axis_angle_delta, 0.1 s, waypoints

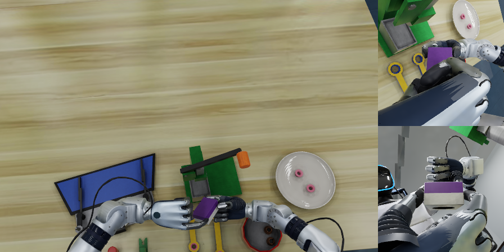R 236 -7 166, -20 65 73, 32 75 -58, 46, tips 15 67 138, 16 126 135, -1 78 86, -15 79 84, -29 84 78. L 207 44 214, 19 -65 -74, -33 -75 58, 58, tips -10 64 136, -14 138 132, 4 82 83, 18 84 81, 32 88 73. Camera 71 45 1030, 43 0 -90, -5 -100 -2

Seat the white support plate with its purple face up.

right position: 0.1 0.0 0.0; rotation: -0.79 -0.02 -0.61 0.5; gripper: 0.0; thumb: 0.0 0.0 0.0; index: 0.0 0.0 0.0
left position: 0.0 -0.5 -1.1; rotation: -0.60 0.11 0.79 0.8; gripper: 6.2; thumb: 0.0 0.1 0.0; index: 0.0 -0.1 0.0
